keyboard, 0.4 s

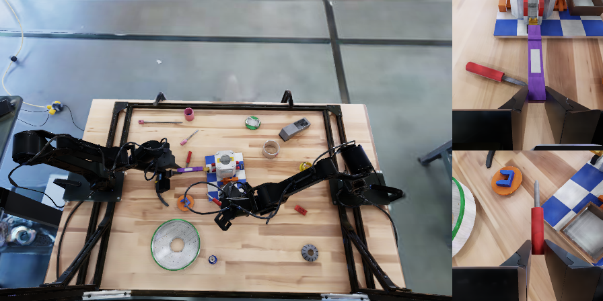R -2 964 229, -56 81 17, 57 23 79, 12. L -177 990 373, 71 70 7, 10 0 -99, 16. Camera 1024, 1 91 42, 100 -1 0

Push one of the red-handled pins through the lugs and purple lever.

R> a9 r2 w11 k3 e16 j2 x12 L> x16
